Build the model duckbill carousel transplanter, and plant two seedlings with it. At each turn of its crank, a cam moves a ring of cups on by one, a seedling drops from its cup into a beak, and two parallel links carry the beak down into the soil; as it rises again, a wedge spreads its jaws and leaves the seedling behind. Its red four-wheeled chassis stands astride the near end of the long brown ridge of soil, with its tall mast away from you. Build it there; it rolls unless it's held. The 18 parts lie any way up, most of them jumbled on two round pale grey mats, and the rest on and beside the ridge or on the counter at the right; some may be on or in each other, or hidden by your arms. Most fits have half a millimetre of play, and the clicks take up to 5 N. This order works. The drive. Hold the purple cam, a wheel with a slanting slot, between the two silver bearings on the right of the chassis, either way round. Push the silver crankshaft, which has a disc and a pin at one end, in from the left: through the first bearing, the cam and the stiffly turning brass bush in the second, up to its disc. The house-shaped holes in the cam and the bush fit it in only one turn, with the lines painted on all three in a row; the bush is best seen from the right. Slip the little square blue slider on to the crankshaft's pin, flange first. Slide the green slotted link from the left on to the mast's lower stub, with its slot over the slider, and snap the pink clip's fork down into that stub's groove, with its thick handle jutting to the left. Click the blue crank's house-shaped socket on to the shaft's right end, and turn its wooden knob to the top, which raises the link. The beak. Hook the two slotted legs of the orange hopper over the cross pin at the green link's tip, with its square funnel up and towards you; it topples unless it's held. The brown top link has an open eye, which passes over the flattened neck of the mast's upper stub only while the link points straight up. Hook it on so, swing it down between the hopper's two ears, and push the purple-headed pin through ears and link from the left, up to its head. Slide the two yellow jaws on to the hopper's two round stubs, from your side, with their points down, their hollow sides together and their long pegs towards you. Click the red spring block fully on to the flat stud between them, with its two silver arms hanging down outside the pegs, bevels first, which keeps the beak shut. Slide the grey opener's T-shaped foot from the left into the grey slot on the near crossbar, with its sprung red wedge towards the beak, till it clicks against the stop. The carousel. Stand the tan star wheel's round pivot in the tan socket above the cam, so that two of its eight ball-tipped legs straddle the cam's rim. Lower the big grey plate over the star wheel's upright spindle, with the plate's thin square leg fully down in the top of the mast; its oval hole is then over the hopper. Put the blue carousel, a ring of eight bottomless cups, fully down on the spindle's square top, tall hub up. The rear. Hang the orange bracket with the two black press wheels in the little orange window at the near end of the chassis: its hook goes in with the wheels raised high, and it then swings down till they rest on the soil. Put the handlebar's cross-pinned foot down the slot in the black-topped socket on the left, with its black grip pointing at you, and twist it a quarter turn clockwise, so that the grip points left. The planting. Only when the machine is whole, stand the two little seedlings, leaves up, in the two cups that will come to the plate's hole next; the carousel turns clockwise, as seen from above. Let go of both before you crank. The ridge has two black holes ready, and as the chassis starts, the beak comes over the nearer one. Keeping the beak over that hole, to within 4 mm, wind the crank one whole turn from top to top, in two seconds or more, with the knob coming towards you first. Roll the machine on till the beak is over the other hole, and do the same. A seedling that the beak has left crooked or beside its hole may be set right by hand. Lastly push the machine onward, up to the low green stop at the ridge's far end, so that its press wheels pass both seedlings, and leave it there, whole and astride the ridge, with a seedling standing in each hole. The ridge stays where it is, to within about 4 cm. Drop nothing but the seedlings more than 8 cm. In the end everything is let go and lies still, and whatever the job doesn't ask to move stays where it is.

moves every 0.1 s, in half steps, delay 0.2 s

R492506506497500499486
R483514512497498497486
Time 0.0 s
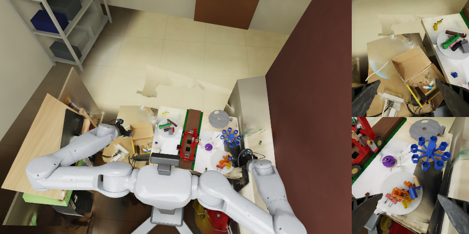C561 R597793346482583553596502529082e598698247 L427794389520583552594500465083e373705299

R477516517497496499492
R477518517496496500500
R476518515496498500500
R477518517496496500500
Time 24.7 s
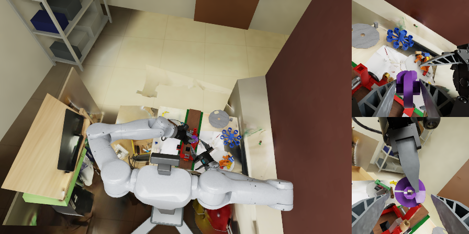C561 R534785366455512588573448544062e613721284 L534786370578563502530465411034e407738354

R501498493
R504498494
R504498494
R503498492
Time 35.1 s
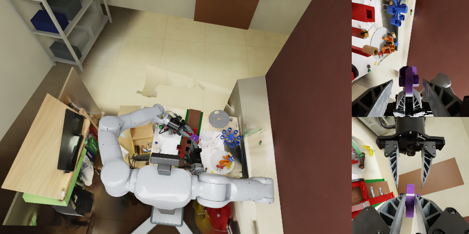C561 R531784370493507600534406509011e606746292 L530784375585526455534406510045e420734362

L493500503
L491500504
L490498507e502480505
L490498507e505476506
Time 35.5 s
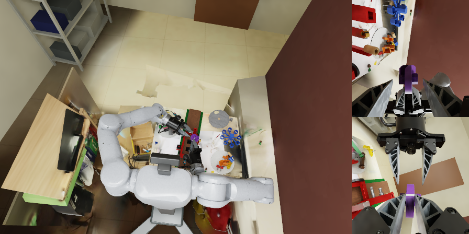C561 R531784370493507600534406509011e606746292 L529784375585527454534407509045e420730363

L491502504
L496502502
hold
hold
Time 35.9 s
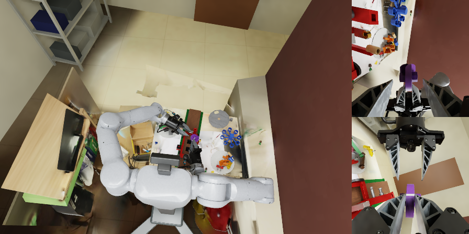C561 R531784370493507600534406509011e606746292 L527783376585527455534407509045e420728363

hold
R509500509495504504490 L490506498507502497477
R517498519490508507490 L482514495513504494477
R517492523492508506490 L480512494510502493487
R519492522492508506490 L481512491512502492500e488496497
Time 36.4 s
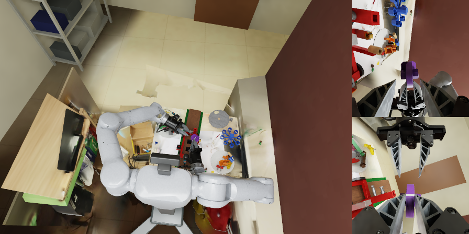C561 R532784371495510599536407511011e606746292 L526784376585528454534406505030e420728363

R521496523490508507490 L479514492514504492500e490490498
R522494525490510507490 L474518490515506493500
R522494525490510507490 L475516494513504494500
R514494518494506505490 L482512493509502496500
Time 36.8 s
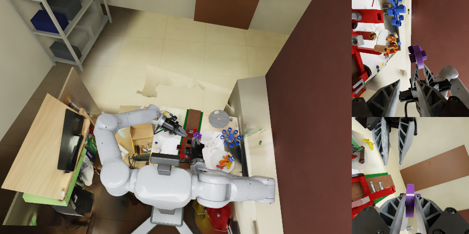C561 R536784375501518598541410517011e607744293 L521787375585528455528404494023e417729362

R516496517495506504490 L484510494510502493500e496486500
R519504518492510506490 L481512491512504492500e496484502
R521502521490510507490 L475520489514506496500
R517500523493510508490 L476514491515504493500
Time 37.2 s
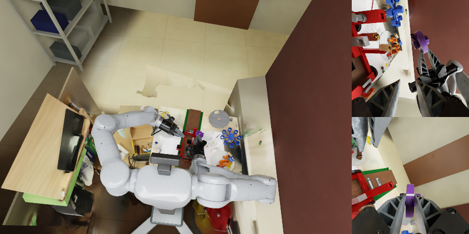C561 R539785378506525597546414520011e607743293 L517790374585527455523404486023e415729361

R514498518494508505490 L480512494511502495500
R514502516494508505490 L481514491509502496500
R514506518493508508490 L480516489513504494500
R517506519493510508490 L475518489515504493500
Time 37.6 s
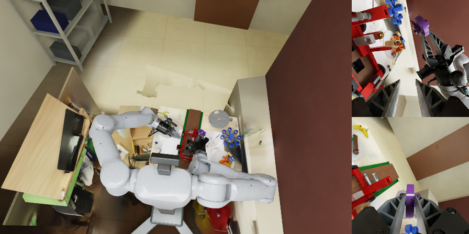C561 R543787382511533594552418523011e607744294 L513793372585529456519405475023e413728360

R517506519493510508490 L475516489512504492500
R514502516494508505490e499494518 L481512491508504494500
R513504514494508505490e500494520 L482514493511502495500
R514502518494510507490 L478516495513502494500
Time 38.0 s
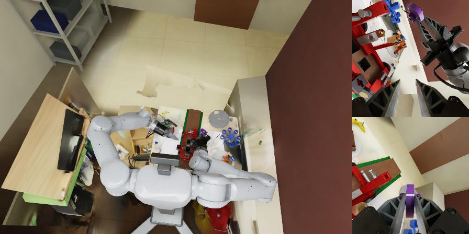C561 R546789384515540590558422525011e606744295 L509796370585529456514407465023e410729358

R514504518493512508490 L474518490513504494500
R514504518493510508490 L475518489513504494500
R511502515496508506490 L481512491508502494500
R512504512496508506490 L481514491510504493500
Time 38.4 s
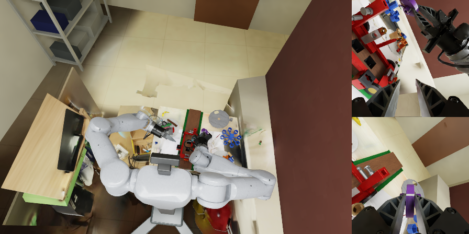C561 R549791386519547586564427525011e606744298 L504799369585530456509411455023e408729357

R509506511493510508490 L478516490513504494500
R512506512493512508490e499494518 L474518492513502494500
R511504515493510510490e500492520 L476518491515504493500
R508498514496508506490 L481514491511504495500
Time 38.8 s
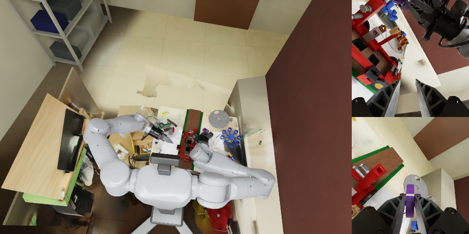C561 R551793388523553582569432525011e605745299 L500802368585530457503415447023e406730356

R509498511496508506490 L482512493509502496500
R507502510493510508490 L477516493513504494500
R509502511493512510490 L475518489512504492500
R508500512493510510490e499492518 L474518492513502494500
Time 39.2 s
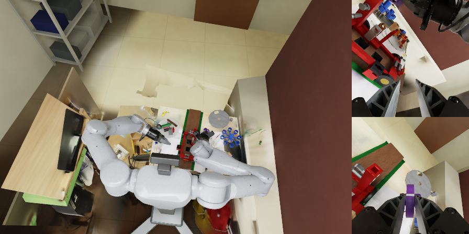C561 R553795389525559577574438524011e605744302 L496805367585531457498421439023e404731354

R507500510494508507490e501486517 L480516494511502495500
R508494512498508505490 L482514493511504495500
R506498508495510509490 L478516490513504494500
R506498508493512510490 L474518492513502494500
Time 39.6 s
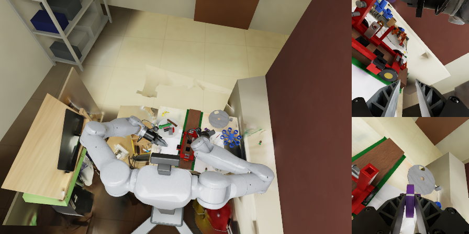C561 R554796391526565572580444522011e604744305 L492808365585531458492427432023e402732352

R505496511495512509490 L474518490513502494500
R502498510496508506490e500488520 L480514494511502495500
R501498508495508509490e501482522 L480514494511504495500
R504494509495510509490 L477516493513504494500
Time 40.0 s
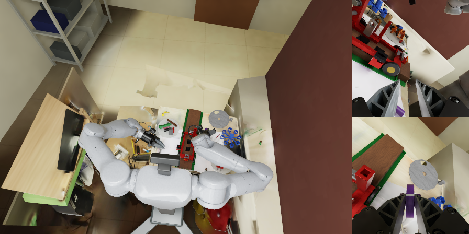C561 R555797391527570566585450519011e604744307 L488811364585531459487435425023e401733351

R507492510495512509490 L474518492513504494500
R501494508493512510490 L474518490513504494500
R501494508496510506490 L480514494509502496500
R499492507497508508490e502480519 L480514494511502495500
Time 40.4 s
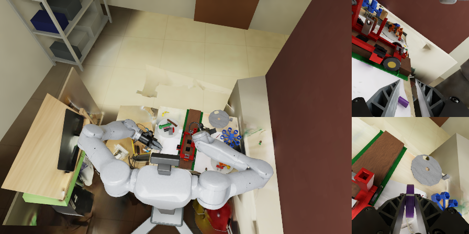C561 R555797392527576560589457515011e604742310 L484814362585531459482443420023e399734349

R497494503494510511490e503474521 L477516493515502493500
R501490508495512509490 L474518492513502494500
R501492508494512507490 L474520492513504494500
R496494506496508506490 L479516492511504495500
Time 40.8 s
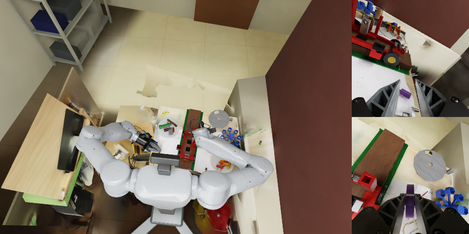C561 R554797392525580555592463512011e603740313 L480816361586531459478451416023e398735348

R496492506497508508490e500478515 L479514492511502495500
R495494502494510511490e502472519 L477516493513502494500
R497490508495510509490 L475518494513502494500
R497492508495512509490 L477518493513504494500
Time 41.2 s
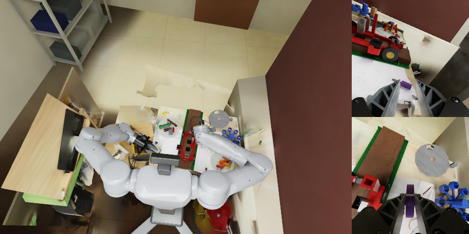C561 R553797391524585548595470506011e603738316 L475819359586531460473462412023e397736346

R495494504495508509490 L480514494511502495500
R493494503495508509490e499476513 L480514494511502495500
R490496502493510510490e499472518 L478516495513502494500
R492492506495510509490 L478516495515504493500
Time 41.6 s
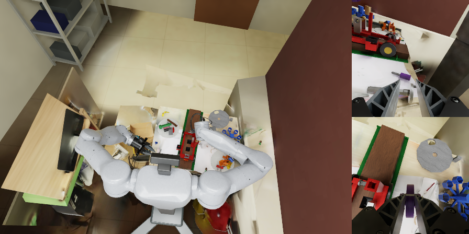C561 R552797391521588542597476501011e602736318 L471822358586531460469471410023e396738345

R489492505496510511490 L477516493515504493500
R492496501495508509490 L480512496511502495500
R486498502494512511490e498476516 L490508498
R478502499489516516490e496472520
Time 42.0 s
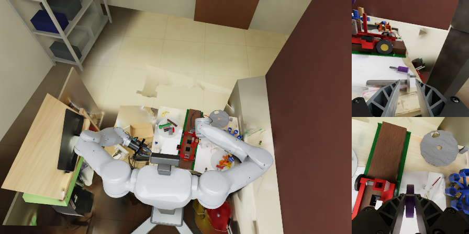C561 R550797391517592536598483496011e602733321 L466825356586531460465482408023e395739344

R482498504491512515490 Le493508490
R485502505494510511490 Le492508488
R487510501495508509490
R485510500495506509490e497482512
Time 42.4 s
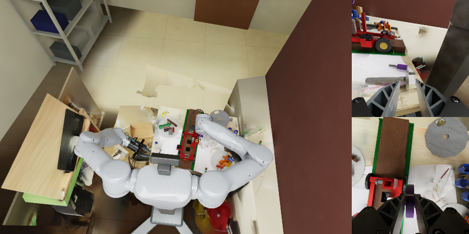C561 R546797390511596527599492488011e601729324 L466826356586532461465483408023e395740343

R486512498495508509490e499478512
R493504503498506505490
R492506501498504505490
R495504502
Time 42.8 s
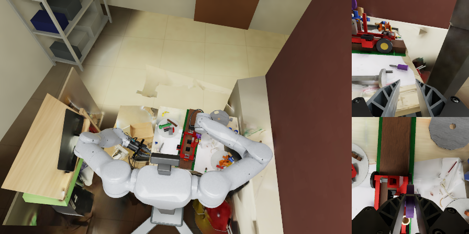C561 R543800389507597523598497483011e600728326 L466826356587531461465483408023e395740342

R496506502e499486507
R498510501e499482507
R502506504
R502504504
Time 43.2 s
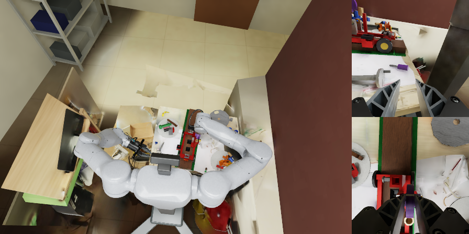C561 R542802389505597522598499482011e600727326 L466826356587531461465483408023e394741342

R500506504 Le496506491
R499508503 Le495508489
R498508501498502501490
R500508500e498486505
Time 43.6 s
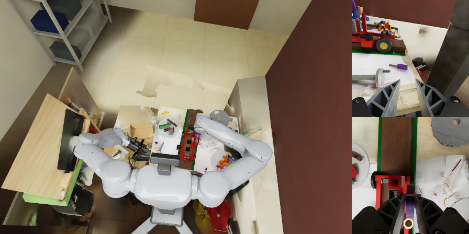C561 R542803389505597522598499482011e600725327 L466826356587532461465483408023e394741341

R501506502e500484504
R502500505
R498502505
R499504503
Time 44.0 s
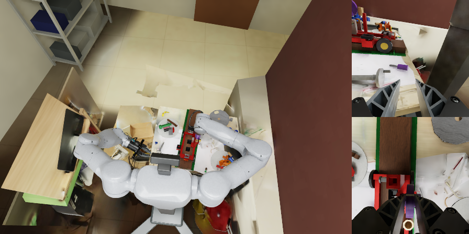C561 R542804389505598521598499481011e599724328 L466826356587531461465483408023e394741341

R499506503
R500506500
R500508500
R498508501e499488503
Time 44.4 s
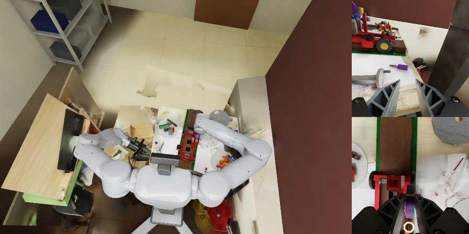C561 R542805389505598521598499481011e599724328 L466826356587531461465483408023e394742341

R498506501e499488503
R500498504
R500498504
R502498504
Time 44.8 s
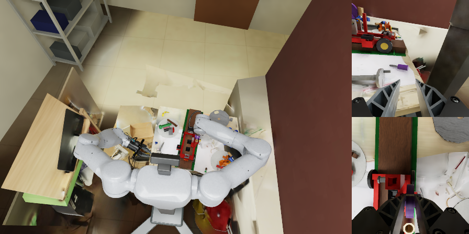C561 R542807389505598521598499481011e599723329 L466826356587531461465483408023e394742341

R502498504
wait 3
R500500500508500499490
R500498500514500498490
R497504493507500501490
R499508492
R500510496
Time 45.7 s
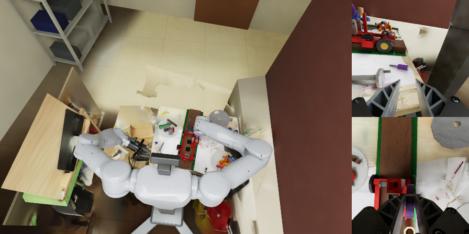C561 R542806390506596527598499481011e600723328 L466826356587531461465483408023e394742341

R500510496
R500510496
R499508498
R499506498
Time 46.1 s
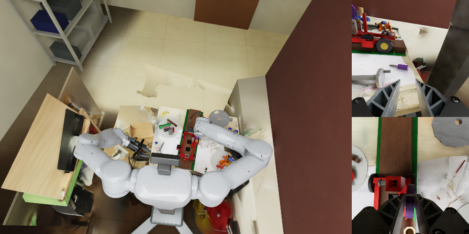C561 R542807390505596528598500480011e600724327 L466826356587531461465483408023e394742341

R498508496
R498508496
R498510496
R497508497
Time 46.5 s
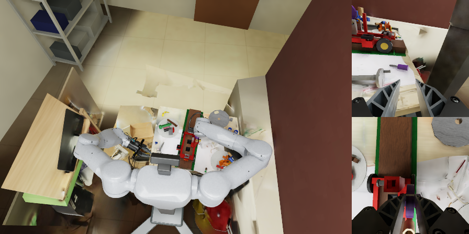C561 R542808390506596528598500480011e600724327 L466826356587531461465483408023e394742341

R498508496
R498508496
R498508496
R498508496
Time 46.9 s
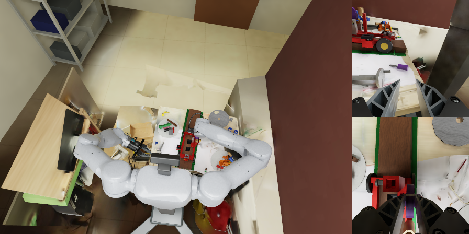C561 R542809389506596528598500480011e600725327 L466826356587531461465483408023e394742341

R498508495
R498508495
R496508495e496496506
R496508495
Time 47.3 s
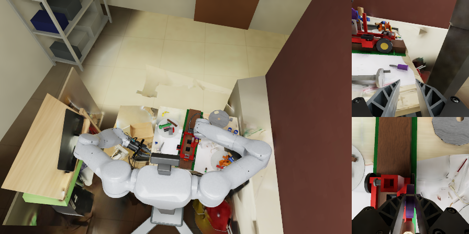C561 R542810389506596528598500480011e600725327 L466826356587531461465483408023e394742341

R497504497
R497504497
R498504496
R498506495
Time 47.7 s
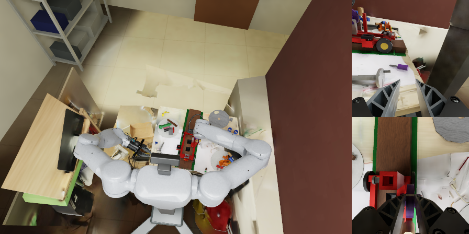C561 R542811389506596527598500480011e600724327 L466826356587531461465483408023e394742341

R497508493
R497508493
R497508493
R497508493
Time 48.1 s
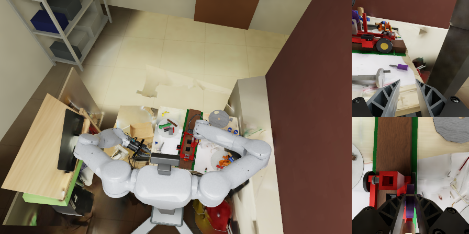C561 R542812388506596528598500480011e600725327 L466826356587531461465483408023e394742341

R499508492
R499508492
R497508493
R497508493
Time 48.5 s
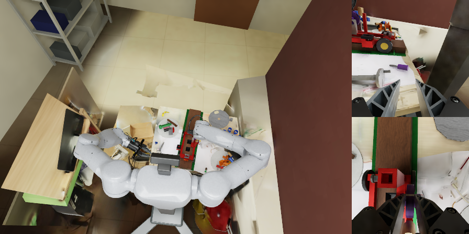C561 R542813388506596528598500480011e600725327 L466826356587531461465483408023e394742341

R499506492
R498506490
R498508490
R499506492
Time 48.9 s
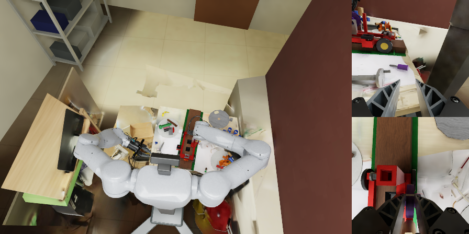C561 R542813387506596528598500480011e600725327 L466826356587531461465483408023e394742341

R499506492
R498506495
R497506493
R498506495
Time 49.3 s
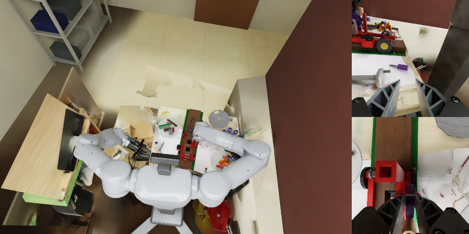C561 R542814386506596528598500480011e600726327 L466826356587531461465483408023e394742341

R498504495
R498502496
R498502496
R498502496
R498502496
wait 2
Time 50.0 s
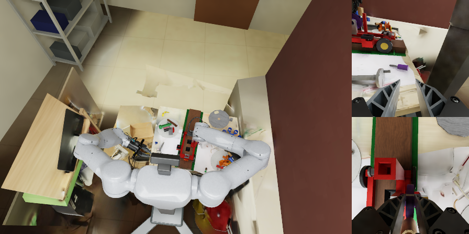C561 R541815386506596528598500480011e600726327 L466826356587531461465483408023e394741340

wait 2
L501488502502502510500
L502478504505506520500
L504468509511508526500
L504472509514510531500
L505474506516510530500
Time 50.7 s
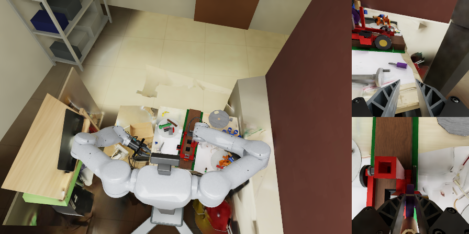C561 R541815386505596527598500480011e600726327 L465824357581542460464481408023e391736340

L506480508518510529500
L505484506519512529500
L507486506521512528500
L507488506525512526500
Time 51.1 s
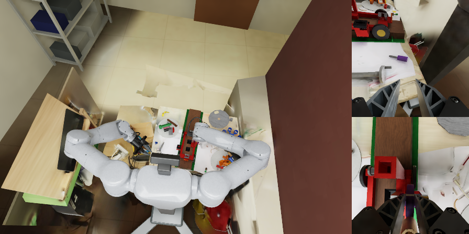C561 R541815386505596527598500480011e600726327 L465822358565564461462483409023e388727339

L506490504526514523500
L506490504528516523500
L506492504528516523500
L508492503527516521500
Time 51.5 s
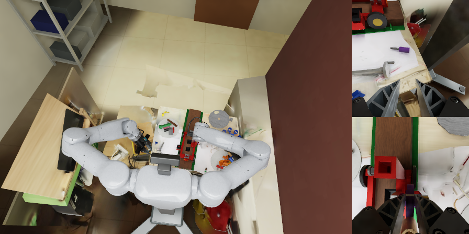C561 R541815386505596527598500480011e600726327 L465820360547583469457491410023e387722339

L507494501528516518500
L507494501530518517500
L506494499529520516500
L509494500528522514500
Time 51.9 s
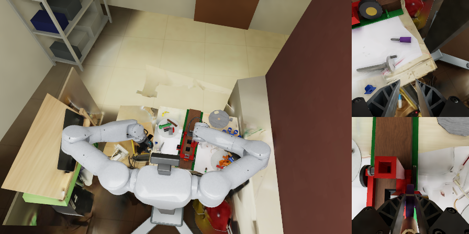C561 R541815386505596527598500480011e600726327 L465820362530594484448502414023e388719341

L508496499530522513500
L508496499529522511500
L507496497528524509500
L506496499530524508500
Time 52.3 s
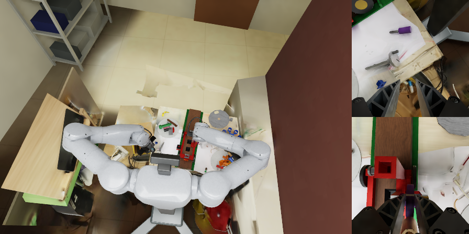C561 R541815386505596527598500480011e600726327 L465819364519598501438513423023e389717343

L505498498527524507500
L505498496527526507500
L505498498527526507500
L506500495527526506500
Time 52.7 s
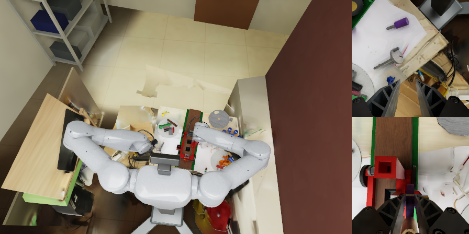C561 R541815386505596527598500480011e600726327 L466818365514596523423525441023e391716345

L505500498526528504500e505504506
L502500495524528505500e501504502
L501502493523528503500
L501504493523530503500
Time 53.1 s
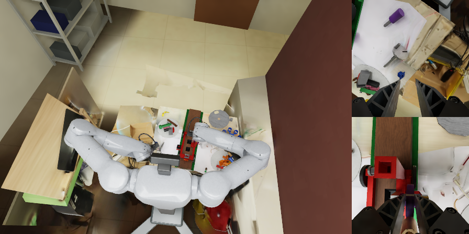C561 R541815386505596527598500480011e600726327 L467817367517590540413533463023e393715347

L500502496522530501500
L501500497521530502500
L499502498521530502500
L502502499522532499500e488500488
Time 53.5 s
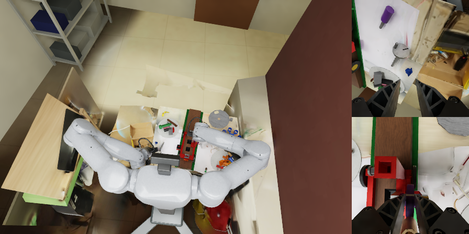C561 R541815386505596527598500480011e600726327 L468817367526582552407536489023e393715347

L496504500520532500500e483500481
L494504501518530501500
L495502502518532501500
L497502503518532501500
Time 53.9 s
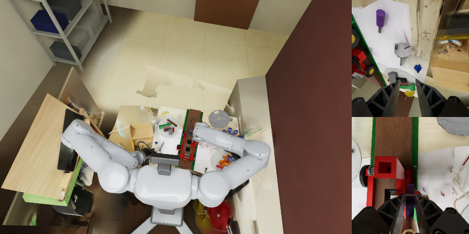C561 R541815386505596527598500480011e600726327 L469817368540572556409537518023e392714345

L494504505518532501500
L497504503517534499500e490492487
L495504504515536500500e491490489
L494504505513534499500
